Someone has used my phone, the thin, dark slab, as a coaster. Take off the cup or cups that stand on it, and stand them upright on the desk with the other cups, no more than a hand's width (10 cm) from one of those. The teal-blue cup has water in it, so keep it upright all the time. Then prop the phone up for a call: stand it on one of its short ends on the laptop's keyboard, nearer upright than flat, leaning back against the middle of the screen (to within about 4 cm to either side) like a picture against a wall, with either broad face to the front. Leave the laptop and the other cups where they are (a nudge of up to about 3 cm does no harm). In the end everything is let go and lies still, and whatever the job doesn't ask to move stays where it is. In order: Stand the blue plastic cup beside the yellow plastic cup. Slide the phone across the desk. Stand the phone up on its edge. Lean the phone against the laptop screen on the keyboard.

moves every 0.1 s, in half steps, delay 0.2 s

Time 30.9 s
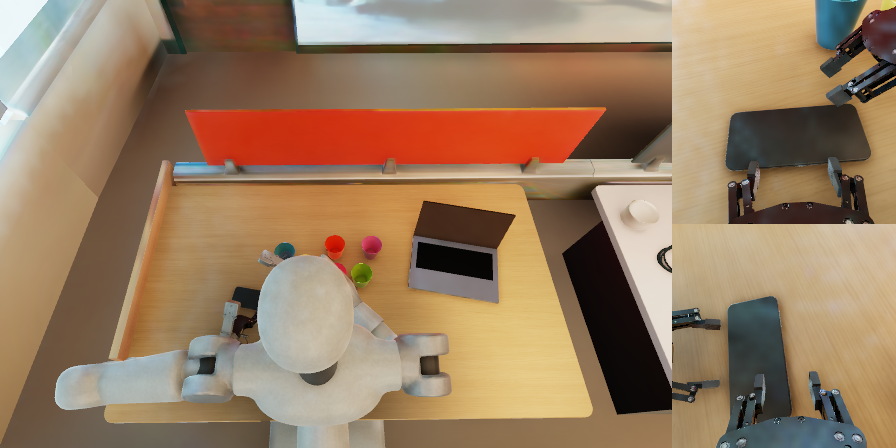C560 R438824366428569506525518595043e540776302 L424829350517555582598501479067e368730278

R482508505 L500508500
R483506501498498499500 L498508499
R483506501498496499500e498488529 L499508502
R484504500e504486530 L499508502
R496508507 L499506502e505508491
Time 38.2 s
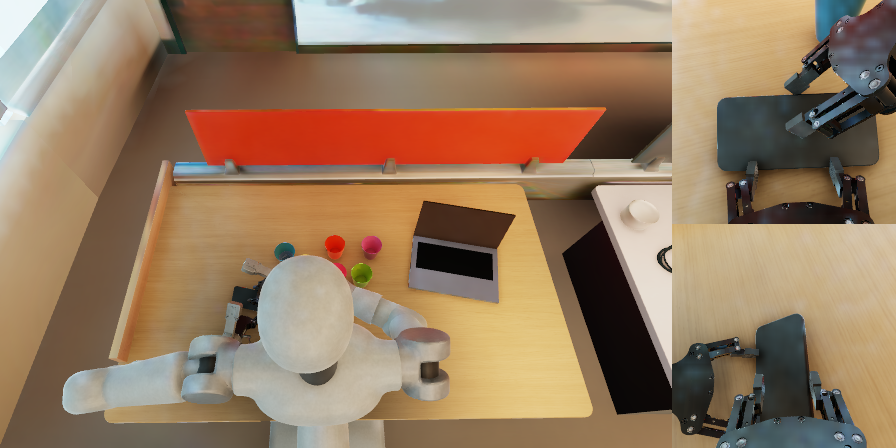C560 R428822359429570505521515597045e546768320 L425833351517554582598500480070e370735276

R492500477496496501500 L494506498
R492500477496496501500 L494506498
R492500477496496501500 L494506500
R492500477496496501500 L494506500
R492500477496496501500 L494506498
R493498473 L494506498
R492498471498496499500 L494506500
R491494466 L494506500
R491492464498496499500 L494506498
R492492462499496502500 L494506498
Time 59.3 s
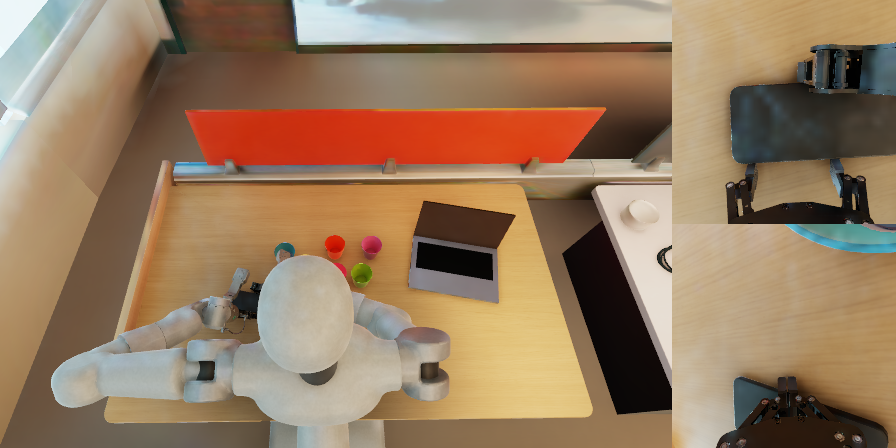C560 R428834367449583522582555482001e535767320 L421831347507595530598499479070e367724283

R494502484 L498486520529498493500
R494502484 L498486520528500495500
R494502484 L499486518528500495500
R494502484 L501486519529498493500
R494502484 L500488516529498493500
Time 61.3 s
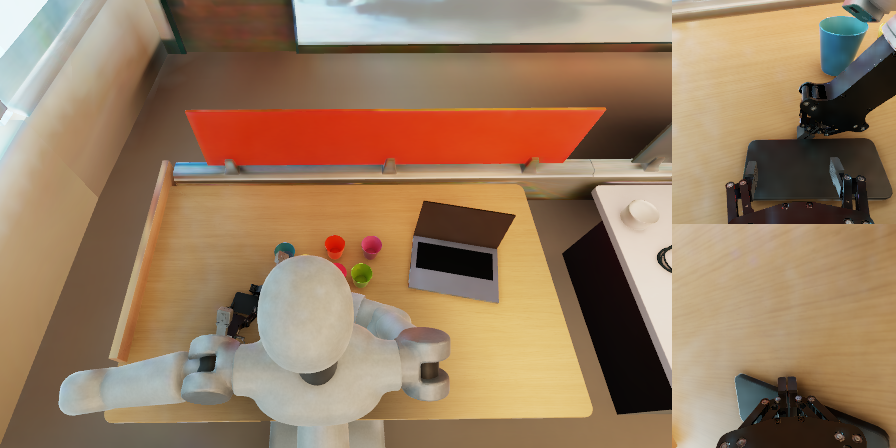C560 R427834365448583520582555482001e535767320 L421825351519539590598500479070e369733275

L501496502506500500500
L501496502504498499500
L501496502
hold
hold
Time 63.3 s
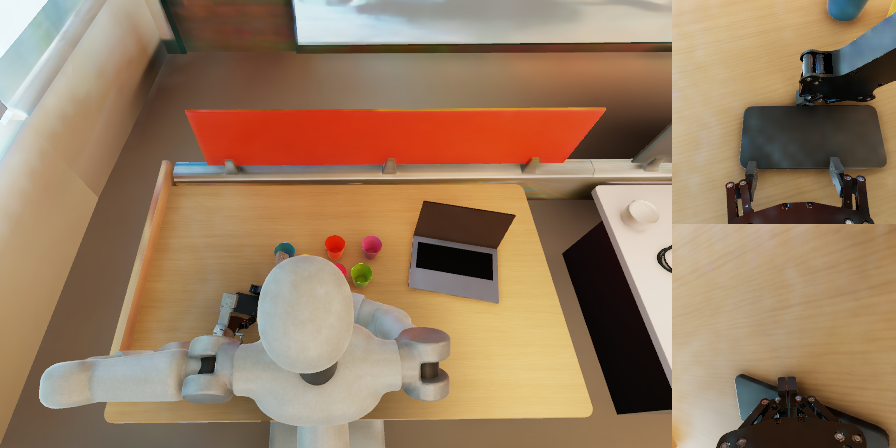C560 R427834364448583520582555482001e535767320 L420829346514573567598500480070e366720279

L501500496469502508500
R501502502500500500505 L501502498467502507500
R501502502 L499502502469500506500
R504502501 L503502503469500506500
R504502501 L501506504467500507500
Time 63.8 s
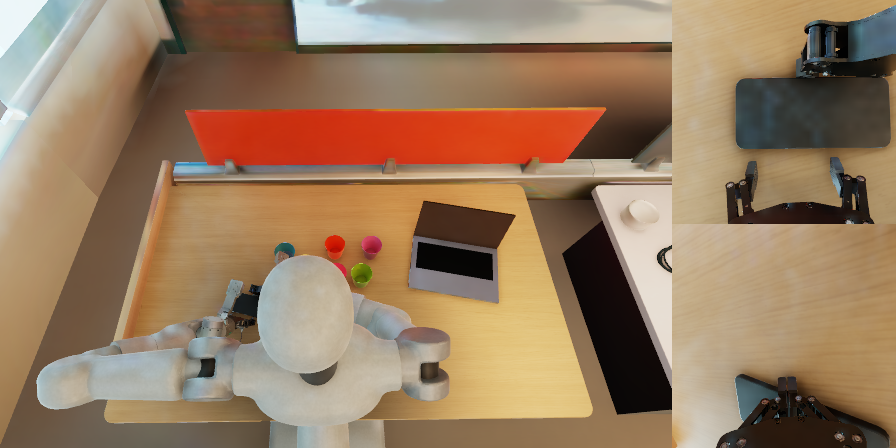C560 R427834364448583520582555482001e535767320 L419831342508591540598500480070e365719281

L504508509469500506500
L503508511469500506500
L503510511469500506500
L506506516485500502500e519548516
L506504516e510524503
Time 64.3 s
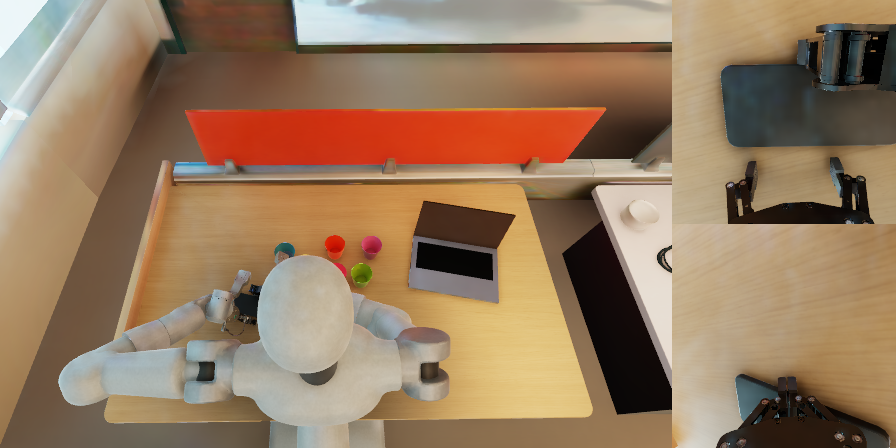C560 R427834364448583520581555482001e535767320 L419834340502600509598500480070e368729285

L502506507
L503504511
L504500516
L505498518
R502502501501500498505 L506496524
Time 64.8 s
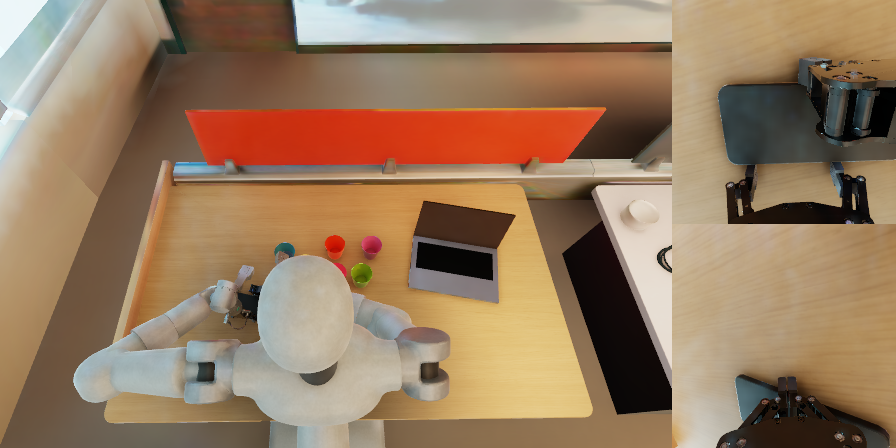C560 R427834364448583520581555482001e535767320 L420835344501600505598500480070e371736288

R502502501501500498505 L505494528
R501502496498500499505 L503494526
R500502494498498499505 L503494526506498500500
R498502491498498499505 L505492528506498500500e498494514
R496502491498498499505 L504492530507498498500e500492516
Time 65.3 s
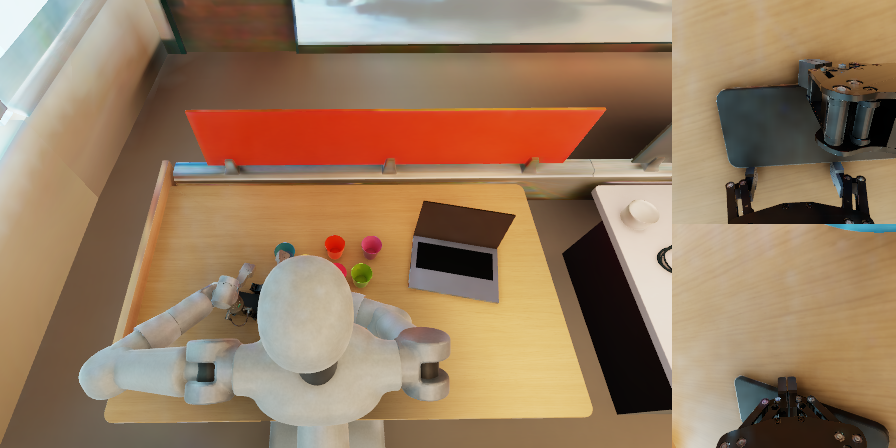C560 R428834366449583522582555482001e535767320 L421835345501600503598500479070e372738289

R495502488498498499505 L502492530507498498500
R496502486498498501505 L504490530509498498500
R494502484498498501505 L504490532508498500500
R494502484498498501505 L504490537508498500500
R493502481496498499505 L503490534507498498500
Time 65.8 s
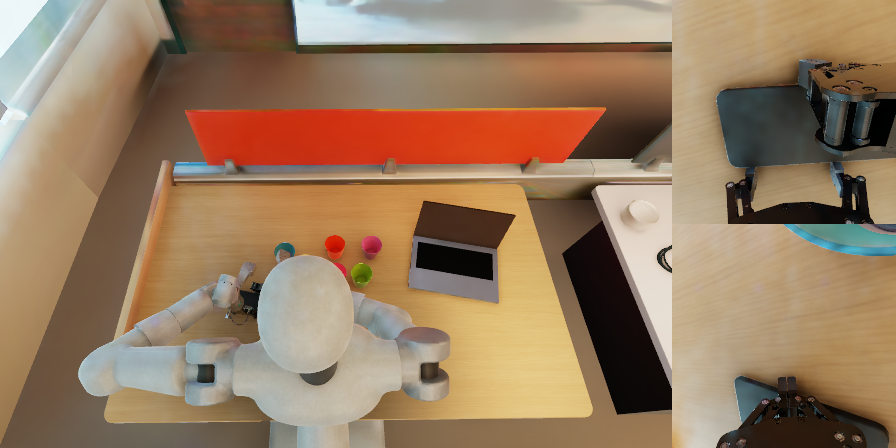C560 R428834367449583522582555482001e535766321 L421835346501600503598499478070e372737291

R491502479496496501505 L502490532507498498500
R491502479496496501505 L502490530508496500500
R491502479496496501505 L502490530508496500500
R489500478496496501505 L502490530509496498500
R490500476496496501505 L502490530509496498500
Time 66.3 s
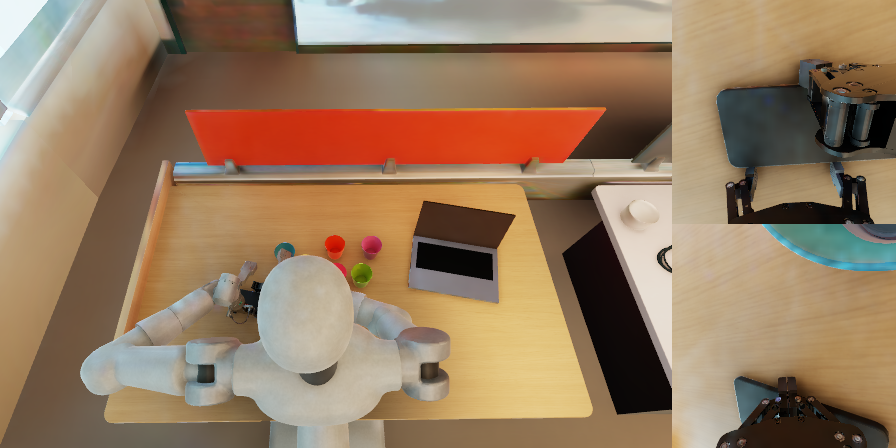C560 R429834368450583523582555481001e535766321 L421835347501600503598500478070e372737292

R490500476496496501505 L502490530509496498500
R490502476496496501506 L503490528509496498500
R490502476496496501506 L503490528509496498500
R490500476496496501505 L501486527508496500500
R490500476496496501505 L501482527506496500500
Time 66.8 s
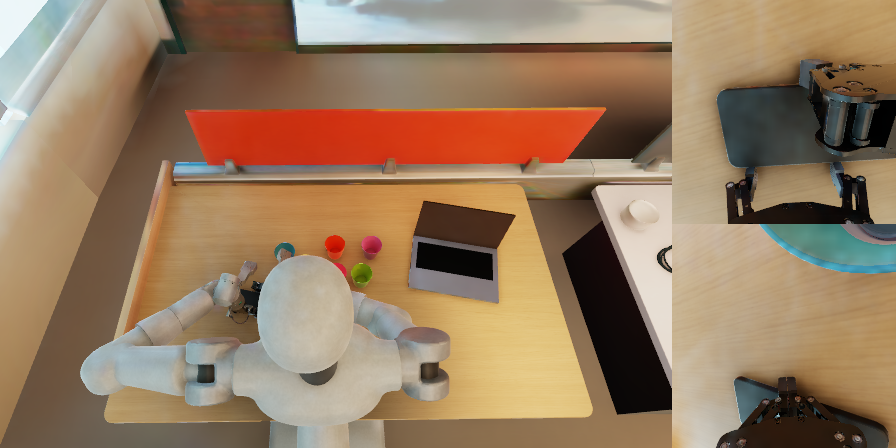C560 R429834368450583523582555481000e535766321 L421835347501600503598500478070e372737292

R490502476496496501506 L500480529506498500500
R489500478498496501506 L500478529508498500500
R489500478498496501506 L500476529509498498500
R489500478498496501506 L500476529509498498500
R489502478496496501505 L500476529508498500500
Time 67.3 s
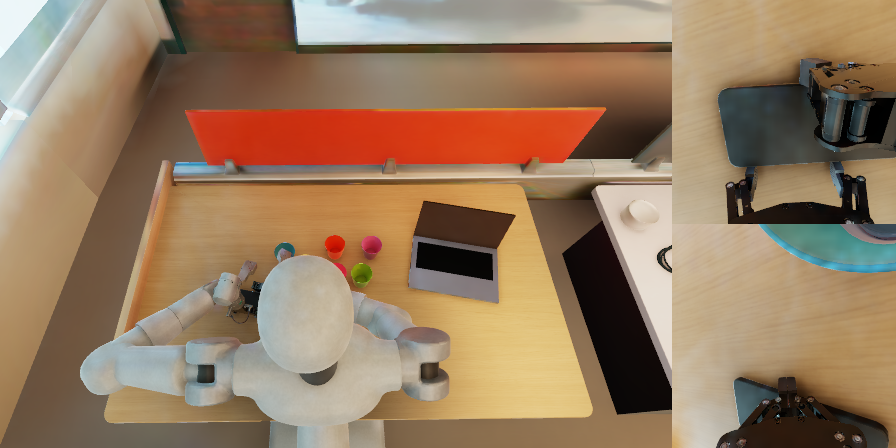C560 R429834368450583523582554481000e535766321 L421834347501600503598500479070e372737292

R489502478496496501505 L500476529508498500500e495484511
R489500478498496501505 L500480529509498498500e495484509
R489500478498496501506 L500484529509498498500
R489500478496496501506 L500486529508498500500
R490500476496496501506 L500486529508498500500
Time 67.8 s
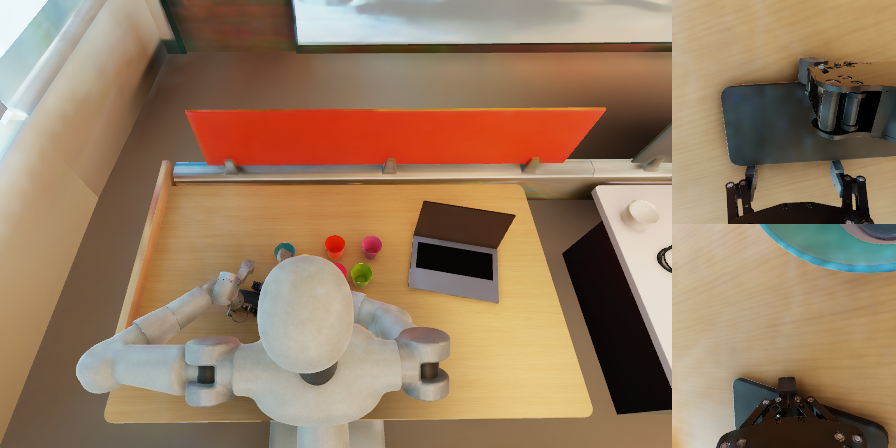C560 R429834368450583523582554481000e535766321 L421832347502600503598499479070e371735292

R490500476498496501506 L501486527508498500500
R489500478498496501506 L501486527508498500500
R489502478496496501505 L501488527508498500500
R490502476496496501505 L501488527506498500500
R490500476496496501505 L501488527506498500500
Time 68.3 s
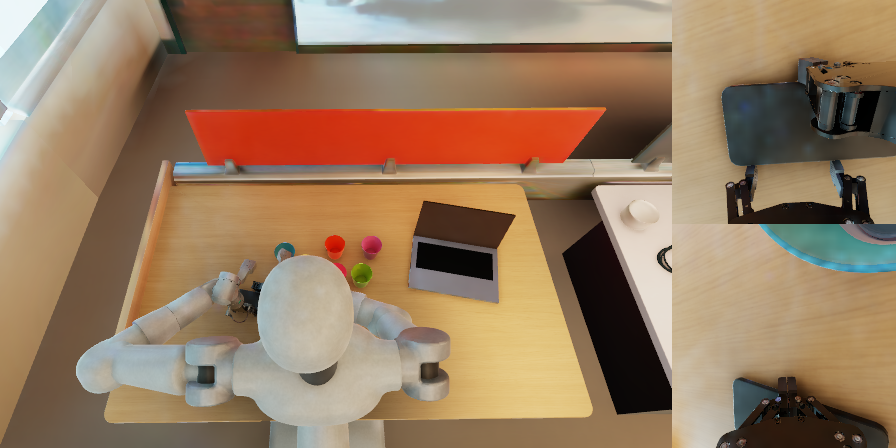C560 R429834368450583523582554481001e535766321 L421832347501600503598499478070e371735292

R489500478496494501506 L501488527509498498500
R489500478496494501506 L501488527509498498500
R488500476496496501506 L499488527508496500500
R488500476498496501506 L499488527508496500500
R488500476497496503505 L499488527506498500500
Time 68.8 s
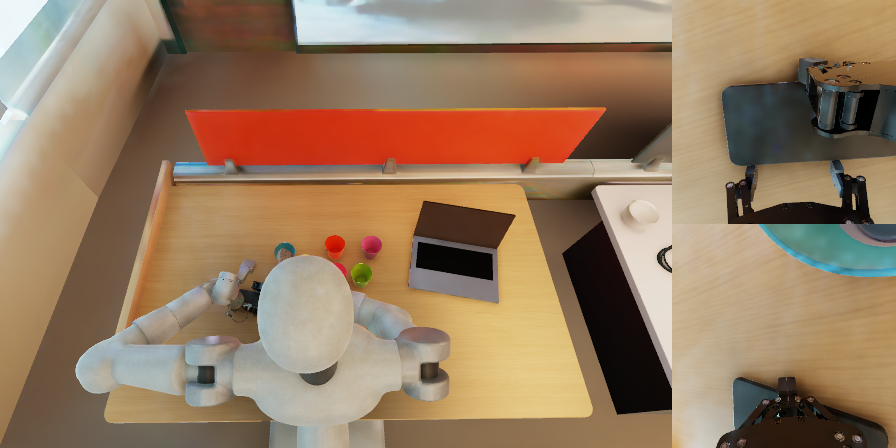C560 R429834368450583523582554482000e535766321 L422831347502600503598499478070e371735292

R488502476495496503505 L499488527506498500500
R488502476496496501505 L499488527506498500500
R488500476496496501506 L501488527508498500500
R488500476496496501506 L501488527508498500500
R488500476496496501506 L501488527511498499500
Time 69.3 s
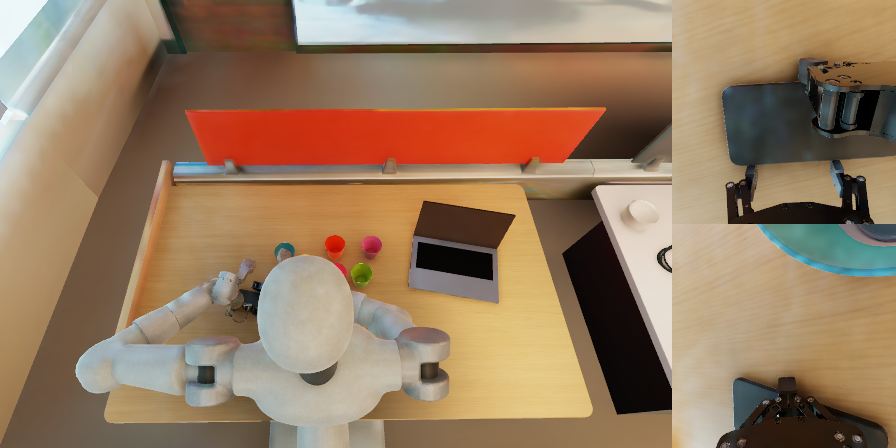C560 R429834368450583523582554482000e535766321 L422831347502600503598499479070e371734292

R490500476496496501506 L501488527511498499500
R488500476496496501506 L501486527515496498500
R488500476496496501506 L501484527517498499500
R488500476498496501506 L499484527519498497500
R488500476498496501506 L499486527522498496500
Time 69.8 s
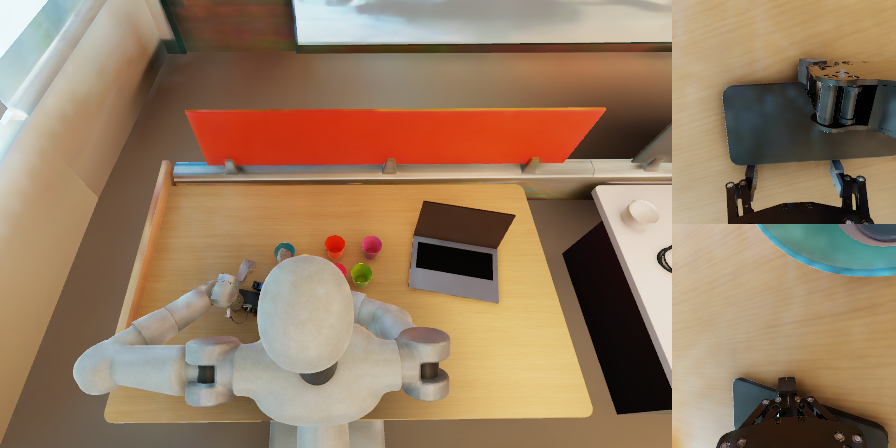C560 R429834368450583523582554481000e535766321 L422831348502600507598499479070e370733291

R488502476496496501505 L499486525524498496500
R489502474495494503505 L499486525526498497500
R489500474495494503505 L499486525526498495500
R489500474496494501506 L500486523526498495500
R489500474496496501506 L500484523528498495500
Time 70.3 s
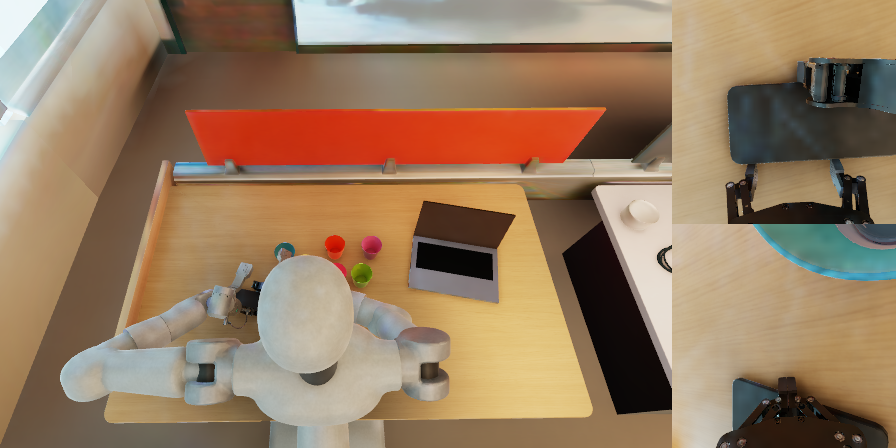C560 R429834368450583524582554481000e535766321 L422831348505598521598499479070e368728287

R489500474496496501506 L500484523526498495500
R487500473496496501506 L498486522524498496500
R487502473496496501505 L498486522524498496500
R487502473496494501505 L500486521522500496500
R487500473495494503506 L500486521519500497500
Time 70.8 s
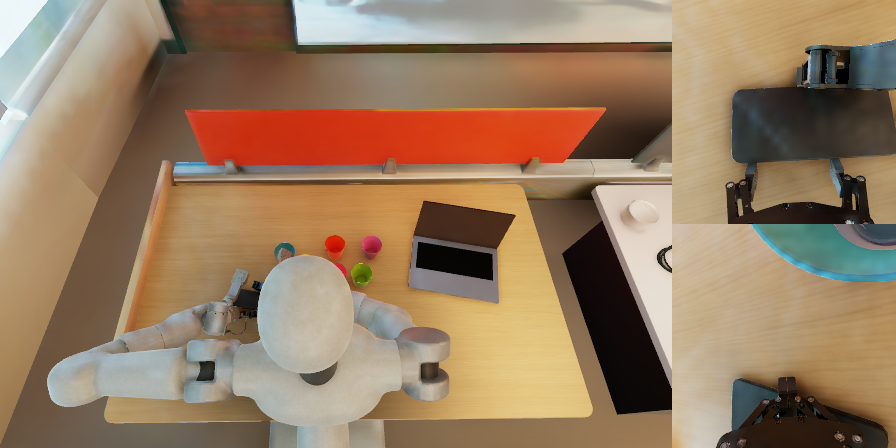C560 R429834368450583524582554481000e535766321 L422830348509592538598499479070e366723283

R487500473495494503506 L498486520515498498500
R487500473496496501506 L498486520509498498500
R489500474496496501506 L500488521506500500500
R489500474496496501506 L500488521506500500500
R488502476495496503505 L500488521506500500500
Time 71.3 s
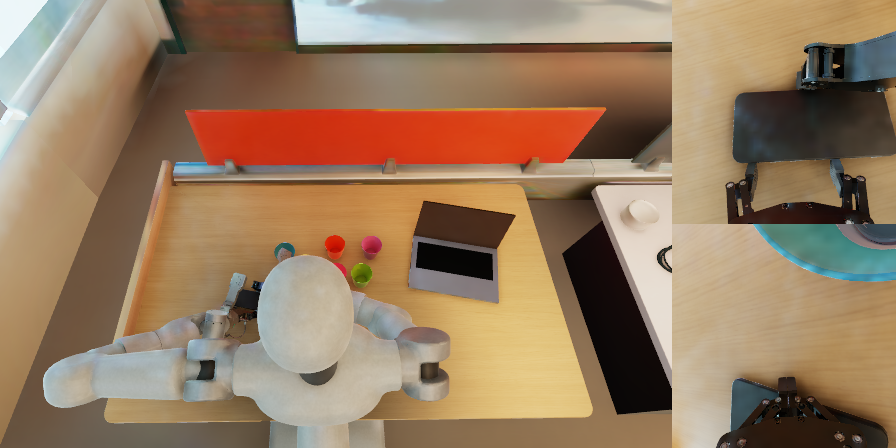C560 R429834368450583523582554481000e535766321 L422830349510589545598499480070e366721282

R488502476495496503505 L500488521506500500500
R489500474496496501505 L500488521506500500500
R487500473496494501506 L500488521506500500500
R488500476496494501506 L500484521509500498500
R488500476495496503506 L500482521513500499500
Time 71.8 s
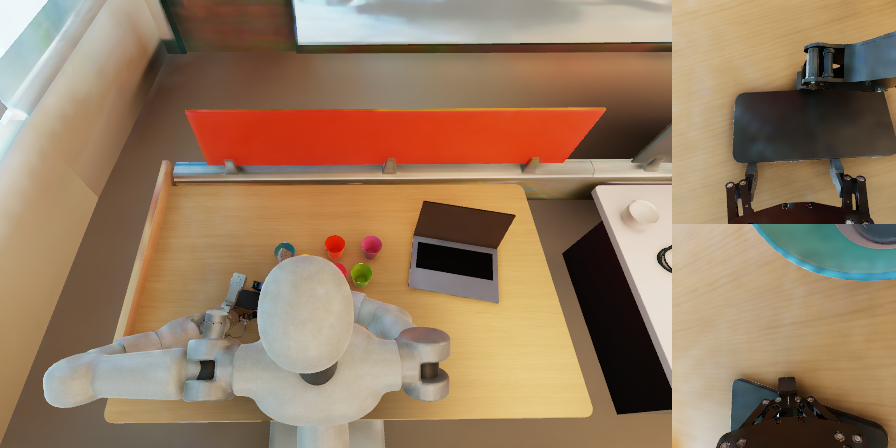C560 R429834368450583523582554481000e535766321 L422830349510589545598499480070e366721282

R488500476495496503506 L500482523517500499500
R488500476498496501505 L500484521519500497500
R489502474498496501505 L500484521522500496500
R487502473496496501505 L501484519522500494500
R487500473495494503506 L500484516524498494500
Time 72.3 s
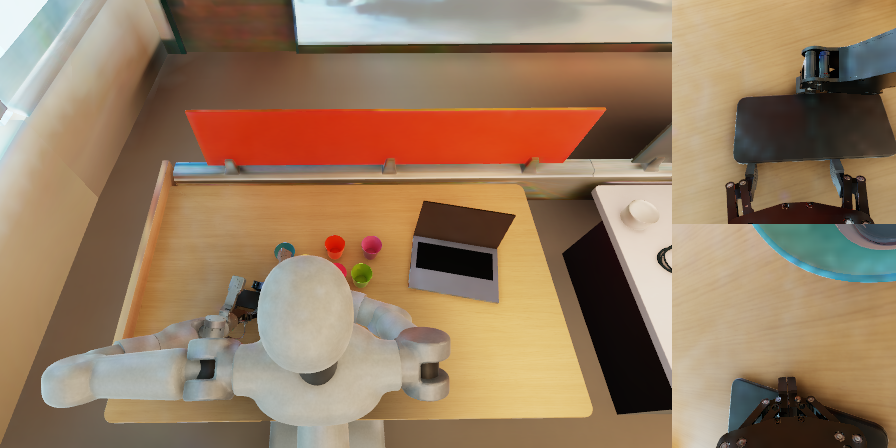C560 R429834368450583523582554481000e535766321 L422829349511584553598500479070e366720281

R487500473495494503506 L500486516524498494500
R496500493500500500506 L499502496518500497500
R499500498500500500505 L500504494518500497500
R499500498500500500505 L500502494518500497500
R499500498500500500506 L500502494516500496500
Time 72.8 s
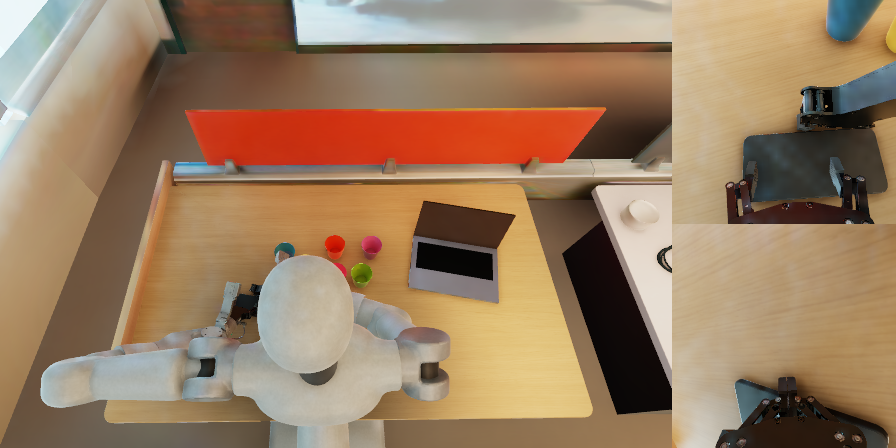C560 R427834365449583521582555482000e535767320 L422825353514570570598500480070e366721280

R499500498500500500506 L500504494516500496500
R499500498500500500506 L502504494518500497500
R499500498500500500506 L500504494518500495500
R499500498500500500506 L500502494518500495500
R499500498500500500506 L500504494518500497500
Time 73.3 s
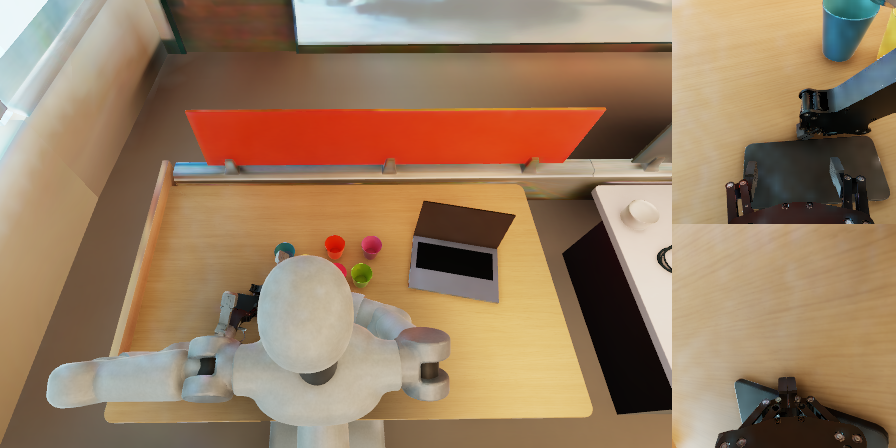C560 R427834365449583520582555482000e535767320 L422824353517556581598500480070e367726278

R499500498500500500506 L500504494518500497500
R499500498500500500506 L500502494516500496500
R499500498500500500506 L500502494516500496500
R499500498500500500506 L499502496513500497500
R499500498500500500506 L499502496511500497500
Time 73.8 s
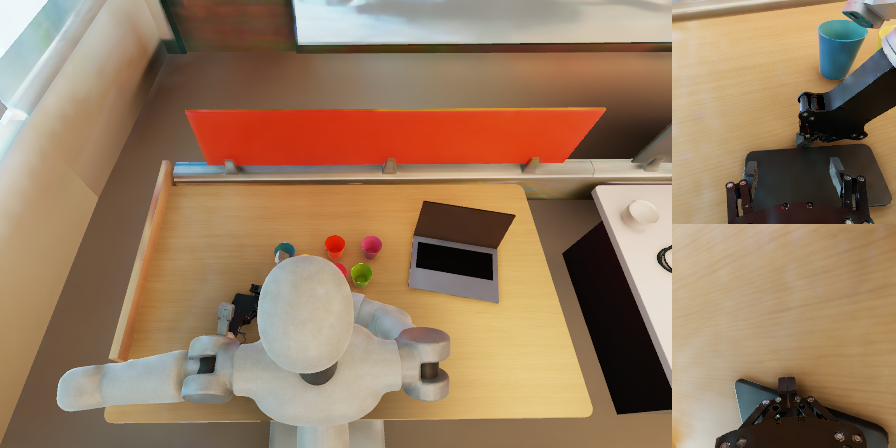C560 R427834365449583520582555482000e535767320 L422823353519540590598500479070e369732277

R499500498500500500506 L501500498511500499500
R499500498500500500506 L501500498509500498500
R499500498500500500506
R499500498500500500506
R499500498500500500506
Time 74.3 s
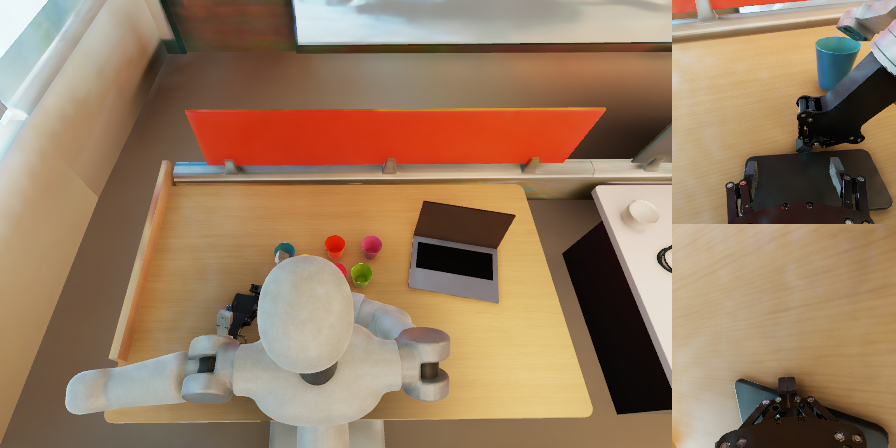C560 R427834365449583520582555482000e535767320 L422823353520531593598500479070e371736275

R499500498500500500506
R499500498499498502506 L500504494483496501460
R499500498501496502506 L497508487467494505460
R500500500501496502505 L500500485465496505460
R502500501501496502505 L500500485465496505466
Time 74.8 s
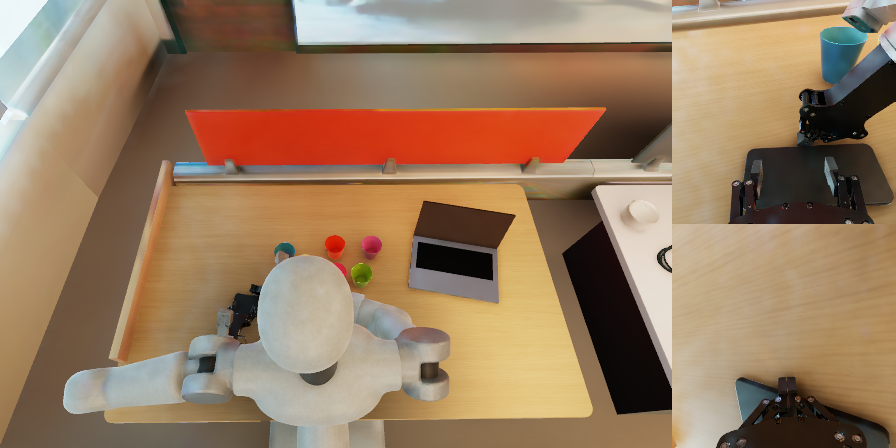C560 R427834365448583520582555483000e535767320 L421825352517539591598499482052e370734276

R502500501501498502506 L500500485463496504478
R502500501501498502506e512492516 L501498490466496503489
R502500501501496502506e514490518 L501498490466496503500
R505500505503496503505 L501500490465496505500
R503500505501498504505 L500498492465496505500
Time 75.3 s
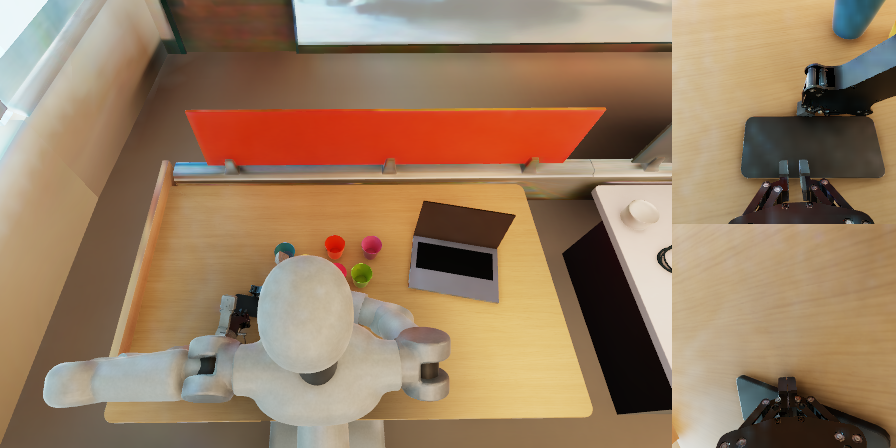C560 R427834364445581519580558485000e537766321 L421827346511568572599498487011e366723279

R503500503501496502506 L500498494467494505500
R501500502501496502506 L499498498467494505500
R501500502501498504506 L501502498466494503500
R501500502501498502506e508490515 L501502502468496502500
R501500502500500500505e506490516 L503506503468496504500
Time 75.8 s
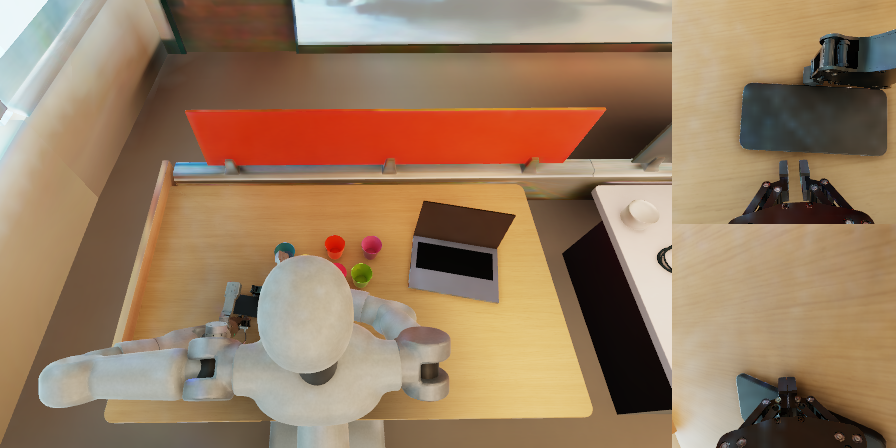C560 R427834364443580518579560489000e538766322 L420829342504589545600499493011e365719281

R503500503500500500505 L500510506468494504500
R501500502500500500506 L505508512475496499500
R501500502500500500506 L503508513481496501500
R501500502500500500506 L502508509483496501500e512540508
R501500502500500500505 L504508507485498500500e512538508
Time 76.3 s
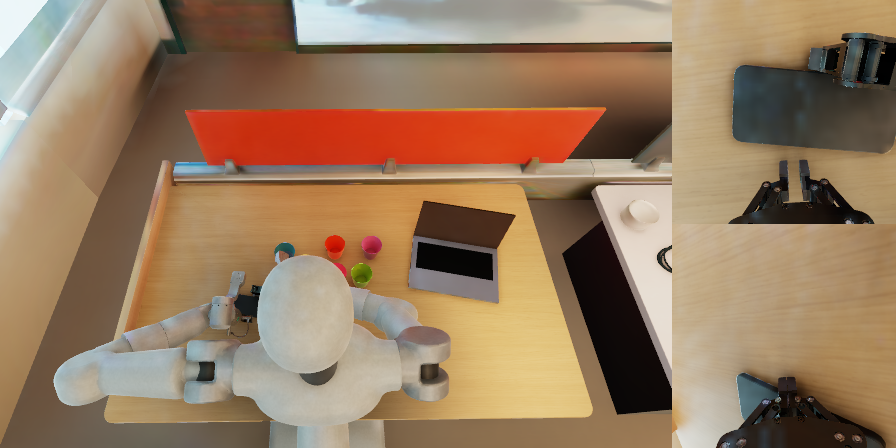C560 R427834364442579518579560489000e539765324 L421832340501598517600500498011e367727285

R501500502500500500505 L503510503484498500500
R501500502500500500505 L501510502484498500500
R500500500500500500505e503492511 L502504509490498499500
R500500500500500500505e503492511 L500502506
R500500500502500501506 L501500504
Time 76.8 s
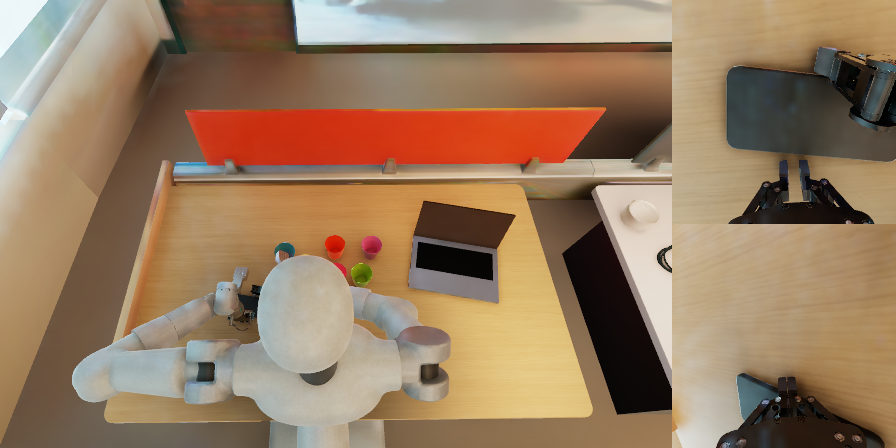C560 R427834364442579518579560489000e539764324 L421834341500600502600500499011e370735288

R500500500500500500506
R501500498500500500506
R501500498500500500506
R501500498500500500505
R499500498500500500505
R499500498500500500506
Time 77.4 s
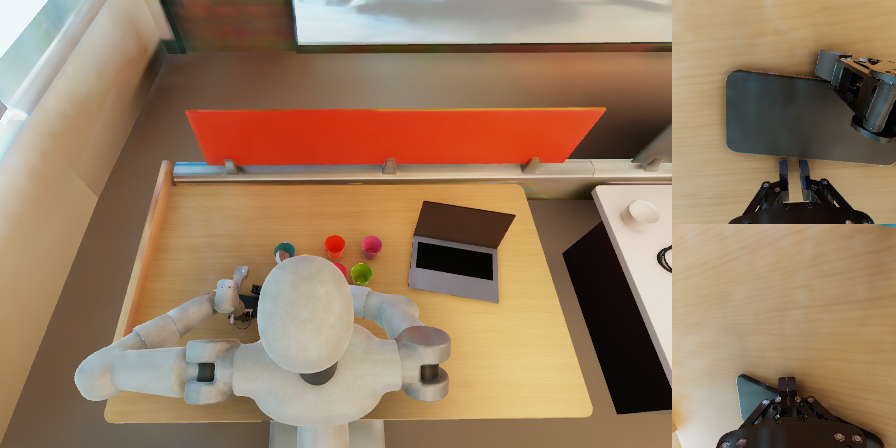C560 R427834365442579518579560490000e540764326 L421834341500600502600500500011e371736288

R499500498500500500506
R499500498500500500506
R499500498500500500506 L499502502
R499500498500500500506 L501506504
R499500498498500499506 L502506507
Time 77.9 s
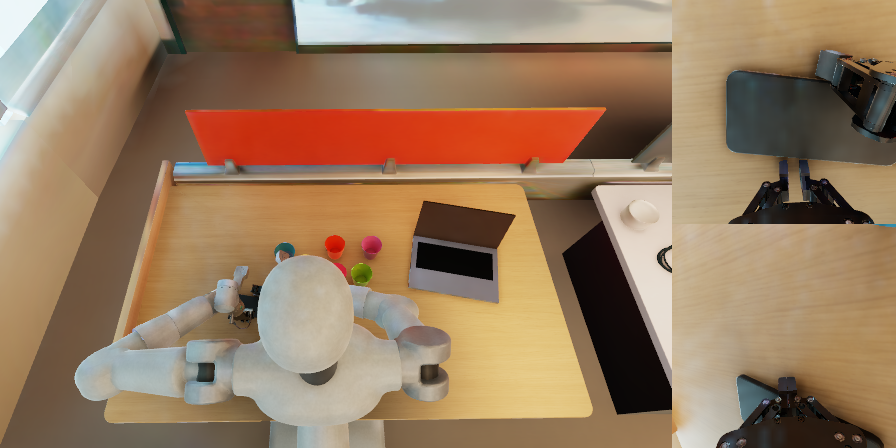C560 R427834365442579519579560489000e540764326 L421834341500600502600500500011e371736289

R499500498498500499506 L501504511
R499500498500500500506 L502502515
R499500498500498500506 L501500517
R499500498500498500506 L502498521
R499500498500498500505 L503494526
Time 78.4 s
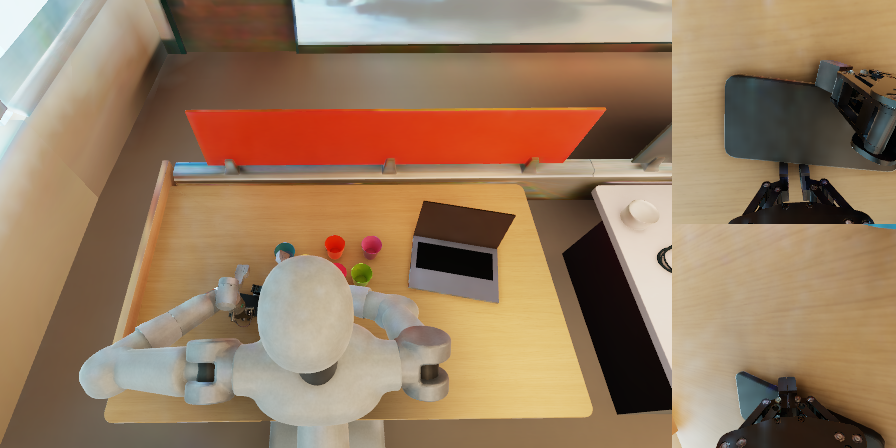C560 R427834365442579519579560489000e540764326 L422835343500600501600500499011e372738290

R498500493499498502505 L502494523
R494500490498498501506 L501494525506498500500
R493500488498498501506 L501492525506498500500
R494500486498498499506 L503492528508498500500
R494500484498498499506 L502490530508498500500
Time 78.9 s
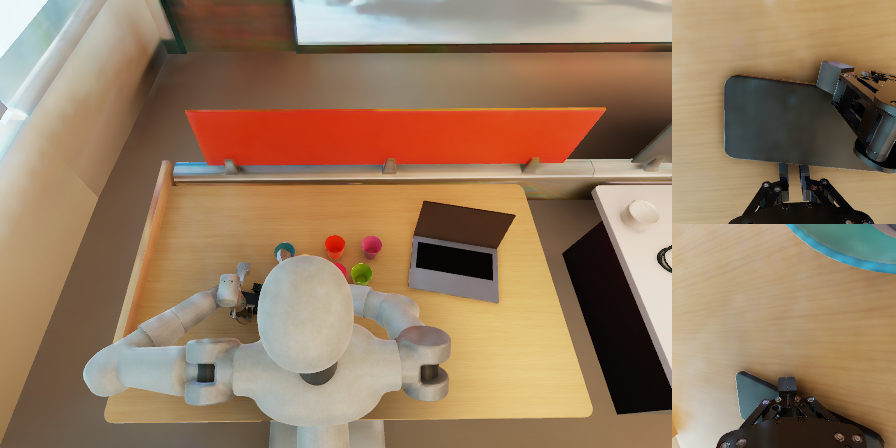C560 R428834367442579520579560489000e540763326 L422835345500600500600500499011e373739291

R492500483498496501506 L502490532508498500500
R491500481498496501506 L501490534508498500500
R489500478496496501506 L500488535508498500500
R490502476496496501505 L500488531506498500500
R489502474496494501505 L500488529506498500500e499494512
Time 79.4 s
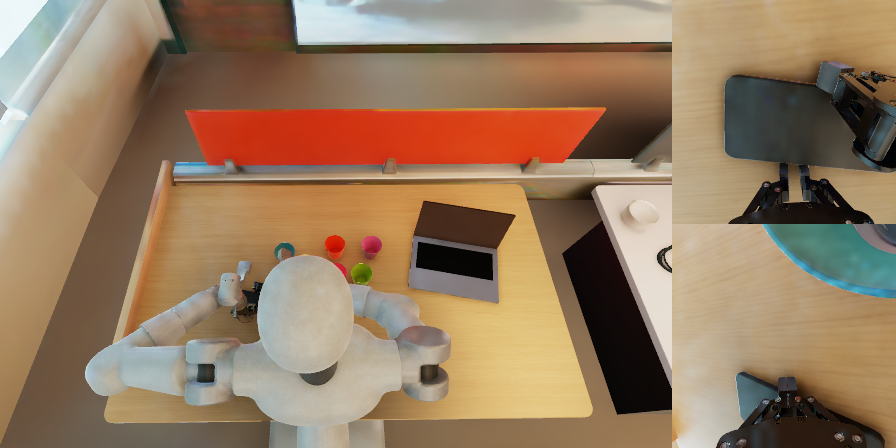C560 R429834368443579521579560489000e540763326 L423835346500600501600500499010e373740292

R487500473496494501506 L499490527508498500500
R487500473496494501506 L499490527508498500500
R487500472496494501506 L497490526508498500500
R487500472495494503506 L497490526506498500500
R487500472495494503506 L497490526506498500500
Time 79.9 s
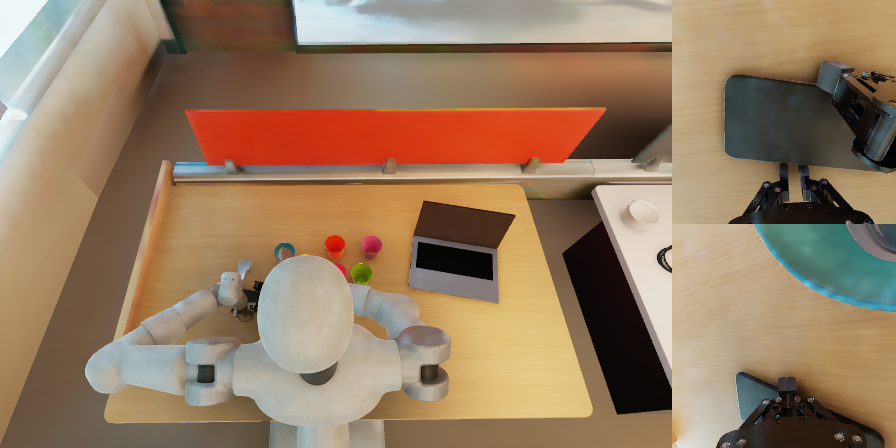C560 R429834368443580521579560488000e540763326 L423835347500600501600500499010e373740293

R487500472495494503506 L499488525508498500500
R487500472496494501506 L499488525508498500500
R487502472496494501506 L499490525506498500500
R487502472496494501506 L497490524506498500500
R485500471496494501506 L499490525506498500500
